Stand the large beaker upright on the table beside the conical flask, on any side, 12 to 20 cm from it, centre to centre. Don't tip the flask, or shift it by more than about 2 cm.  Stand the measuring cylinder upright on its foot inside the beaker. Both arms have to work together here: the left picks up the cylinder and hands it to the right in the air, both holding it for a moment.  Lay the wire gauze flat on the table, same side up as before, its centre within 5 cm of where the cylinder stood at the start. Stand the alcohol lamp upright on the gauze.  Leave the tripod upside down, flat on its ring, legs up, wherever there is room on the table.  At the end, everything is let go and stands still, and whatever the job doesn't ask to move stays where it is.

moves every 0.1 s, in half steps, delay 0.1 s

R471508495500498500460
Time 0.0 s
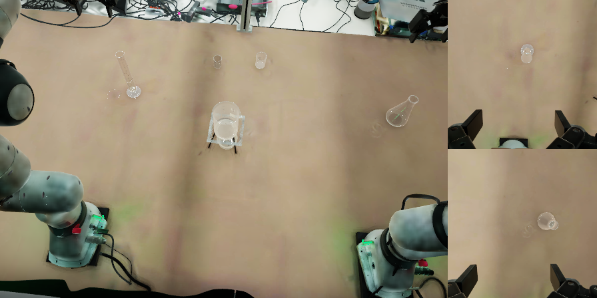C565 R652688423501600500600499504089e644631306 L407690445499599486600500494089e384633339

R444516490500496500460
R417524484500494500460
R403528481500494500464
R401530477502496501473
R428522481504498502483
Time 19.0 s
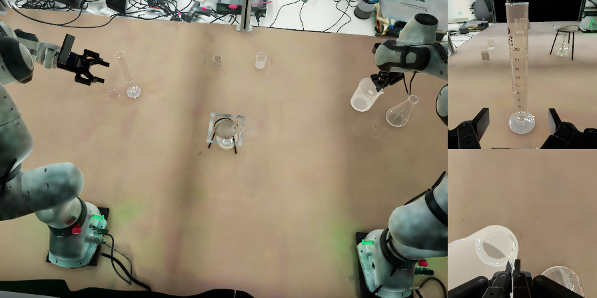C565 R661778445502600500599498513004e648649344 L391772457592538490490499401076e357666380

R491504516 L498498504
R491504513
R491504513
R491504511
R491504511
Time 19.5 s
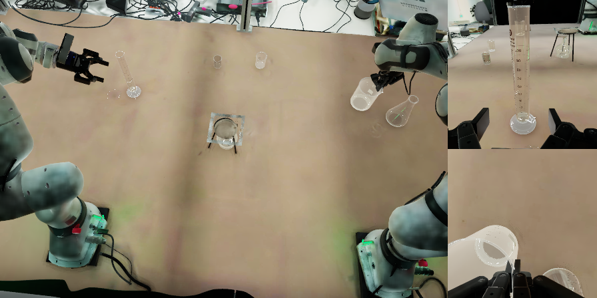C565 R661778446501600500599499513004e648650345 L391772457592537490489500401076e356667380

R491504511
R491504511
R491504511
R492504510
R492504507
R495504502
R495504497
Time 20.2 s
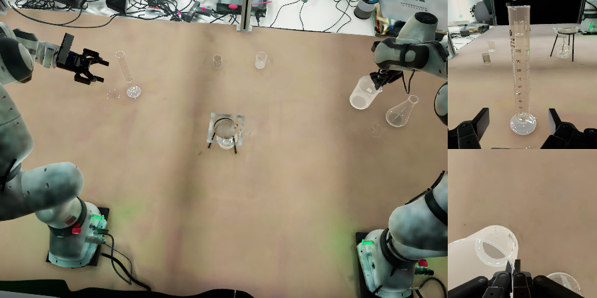C565 R660778448500600501599499514004e648650346 L391772457592537490489500401076e356667380

R497504494
R498504492
R498504492
R498504492497500501527 L527512497
R498504492497500501527 L554522493
R498502492497500501525 L574530491
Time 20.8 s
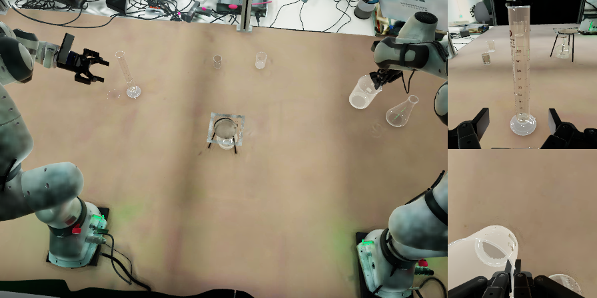C565 R660778448500600501599500514010e648651346 L392772457593536490489500401076e356667380

R498496495497500501516 L582536488
R499460497500500500507 L578532486
R501426498 L570526486502498505500
R502428496 L543518487502496505500
R494408490 L532514488502496505500
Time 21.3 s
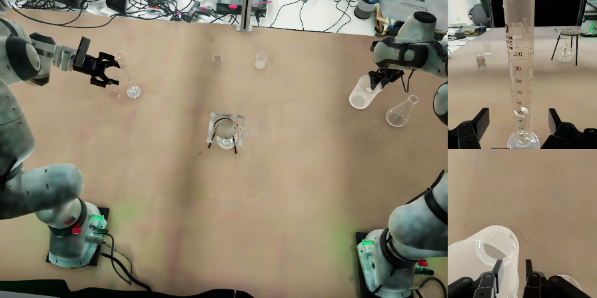C565 R660777448500600500599500514031e648651346 L406776457593535488488499401076e360667382

R488398484 L525512488502496505500
R483386481 L526510487502496505500
R486406481 L520508488502496505500
R470414476498502499540 L514506487503498506500
R451422473498502499540 L509504489502498508500
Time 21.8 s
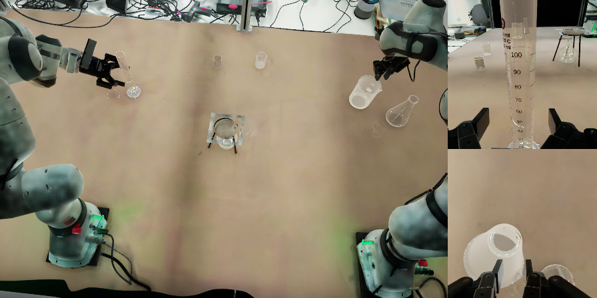C565 R658762449499600500599500515033e647646341 L411777456593534489488499401076e361667382

R435422473498504499537 L503504490502496508500e497480485
R445434476499504497528 L501504489501496507500e494480485
R441436474499506497519 L502502488502498505500
R438436472499506497510 L497500485499498506500
R430434470499506497500 L495502484501498507500
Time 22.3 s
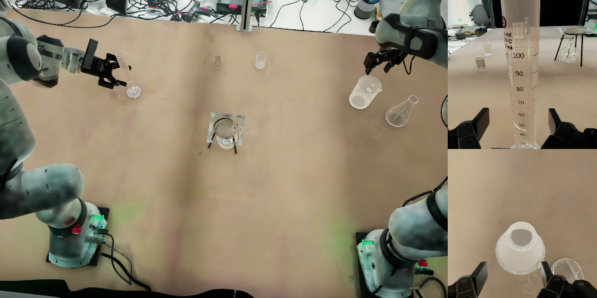C565 R647754448499600500599501516070e645643337 L412777457593534490489500401076e361667382

R445444472499506497500 L495504484501498507500
R441440470499506497500 L495504484501500507500
R440440469499506497500 L498502483501500507500
R431434468500506496500 L498502483501500507500
R447444473500506496500 L498502483501500507500
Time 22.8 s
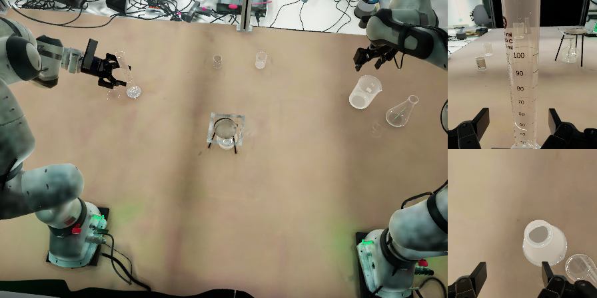C565 R635746446498600500599502516070e642641333 L412777457593534490489500401076e361667382

R444440474500506496500 L495502484501500507500
R442440473500508496500 L495504484501500507500
R435434473500508496500 L495502484499500506500
R450444475500506496500 L495500484499500506500
R446442474500506496500 L496500486499500506500
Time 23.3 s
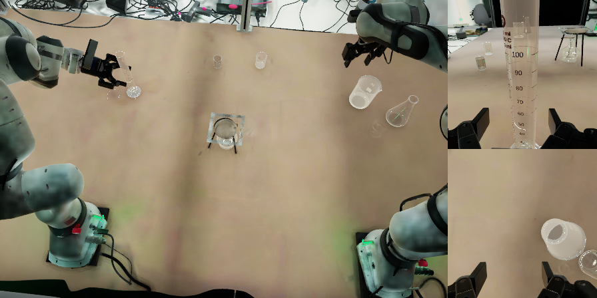C565 R621738443498600500599502515070e639639330 L412777457593535490489500401076e361667382

R444442474500506496500 L496500486501500507500e490484485
R435436473500506496500 L496500486501500507500e490484485
R452446476500506496500 L496500486
R449444476500506496500 L494500485
R447442475498508495500 L497500485
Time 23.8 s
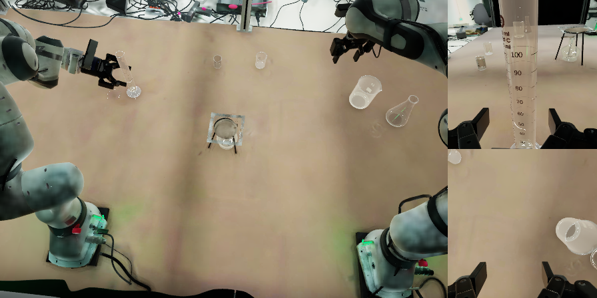C565 R609731441497600500599503515070e637638328 L412777457593535490489501401076e360667381

R437436474498508495500 L497500485
R450446479501506494500 L499500486
R447444480501506494500 L496500486
R447444480501506494500 L496500486
R441438479501508494500 L498498487
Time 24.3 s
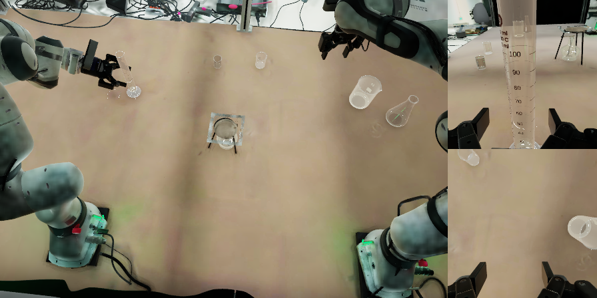C565 R595722439497600499599503515070e634638327 L412778456593536490489501401076e359666381

R455448482501506494500 L497498489
R451448485501506494500 L498500492
R449448485501506494500 L498500492
R437444486502508492500 L498502492
R453456490502508492500 L498500492e489494491
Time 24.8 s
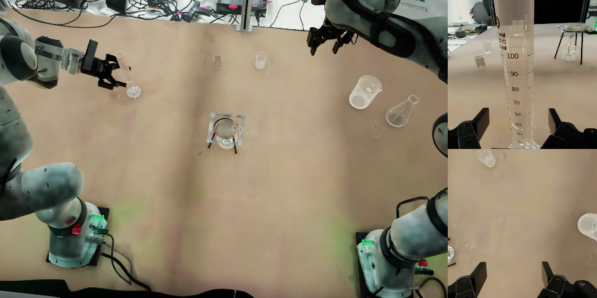C565 R583714436496600499599504514070e632638327 L412777456593536490489501401076e359666380

R450454491500506491500 L498500492e489494491
R449452493500506491500 L498500492
R439446494500508491500 L495500493
R454456497502508492500 L497502494
R449454497503506490500 L498500495
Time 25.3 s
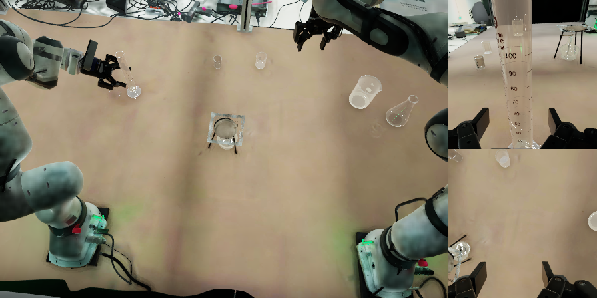C565 R570706433496600498599504514070e628640329 L412778456593537490489502401076e358666380

R447452496503506490500 L500500496
R443448496503508490500 L500498496
R453456499503508490500 L498498495
R459460500504508493500 L498498495
R467464502504508493500 L497498496
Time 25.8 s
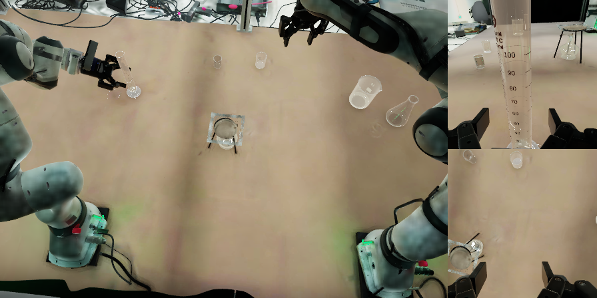C565 R559699431497600498599504514070e624643333 L412778455592537490489501401076e358666380

R471466502504508493500
R477468501503506490500
R479472500503506490500
R483476502505506491500
R487480502505508491500
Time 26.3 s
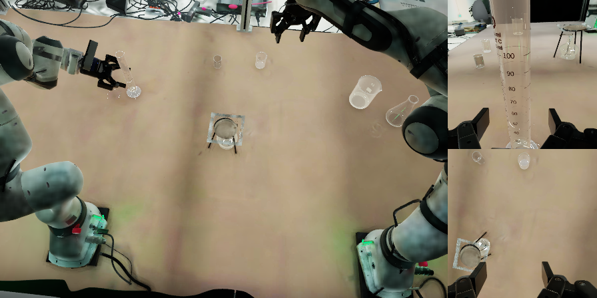C565 R553696430497600498599504514070e620646336 L411777455592538490489501401076e358665380

R492480502505508491500 Le490502497
R493480501505508491500 Le488502498
R491478500504508493500
R496482500504508493500
R502484501505506491500 L500502500499500497460
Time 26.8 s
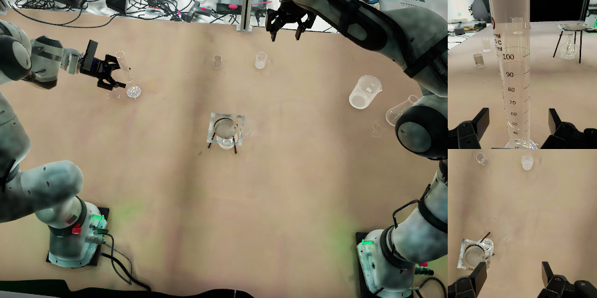C565 R550694430496600498599504513070e618648338 L411777455592538490489500401076e357665379

R506488501505506491500 L502502501498500499460
R507488499505506491500 L502502501500500500460
R507490499505506491500 L502502501500500500460
R507490499505506491500 L502502501501500498460
R510490499505506491500 L502502501501500498460
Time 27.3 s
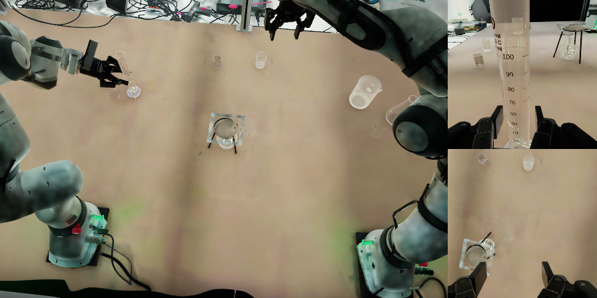C565 R549693431496600498599504514070e617649338 L411777455592538490489500401039e356665379

R510490499505506491500 L502502501501500498467
R510488499505508491500 L502502501501500498470
R510488499505508491500 L502502501501500498470
R510488499505506491500 L502502501501500498471
R510490499505506491500
R510490499505506491500
R510490499505506491500
R510490499505506491500
R510490499505506491500
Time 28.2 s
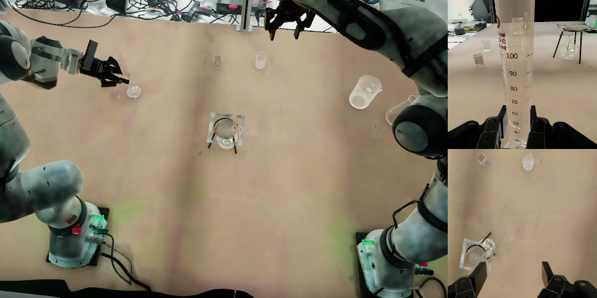C565 R549693431497600498599503513070e617650338 L411777455592538490489500401030e356665379

R506490497504506493500
R504494497502504496500
R503496499
R506498501
R506498501
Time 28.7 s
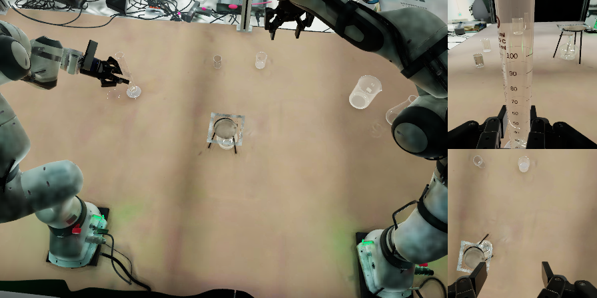C565 R549692430499600500599501511070e617650338 L411777455592538490489500401030e356665379

R506500501
R506500501
R506500501
R506500501
R506500501
R506500501
R504500500
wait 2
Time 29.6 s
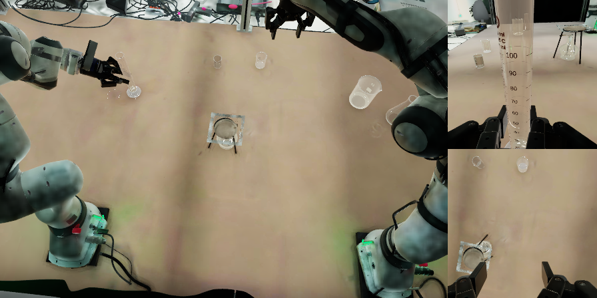C565 R550692431500600500599500511070e617650338 L411777455592537490489500401030e356665379

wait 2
L501474503
L501446503
L509414500
L517382498
L542362491
L566354479495498504490
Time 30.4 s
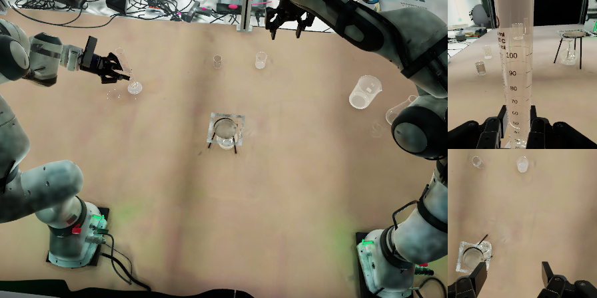C565 R550692431500600500599500511070e617650338 L414770456593536490489503401030e358662377

L591360468493498505490
L606368461492498507490
L602392460493498508490
L593414464493496508490
L581430469495494509490
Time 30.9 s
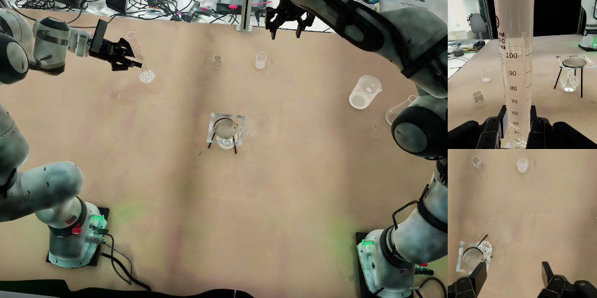C565 R550692431500600500599500511070e617649338 L434747453593534488487503401030e366650368

L551452478495494509490
L553460479495494509490
L559462480493494508490
L575460480493494508490
L560466483495494509490
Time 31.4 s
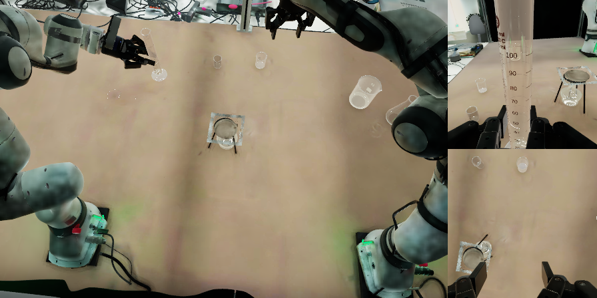C565 R550692431500600500599500511070e617649338 L446742450593534488487503401030e371645363

L565470481495494509490
L568474480495494509490
L578476479495494509490
L560478483495494509490
L565480481496494507490
